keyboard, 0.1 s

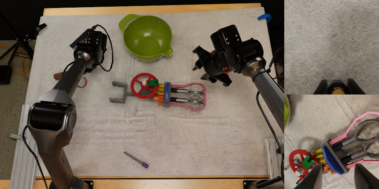R 131 793 388, -36 91 22, 66 41 -62, 32. L -270 937 507, -37 87 32, 66 1 75, 18. Camera 968, -6 93 37, 100 7 0

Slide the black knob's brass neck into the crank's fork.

R> a1 s1 i1 z12 L> r7 x18
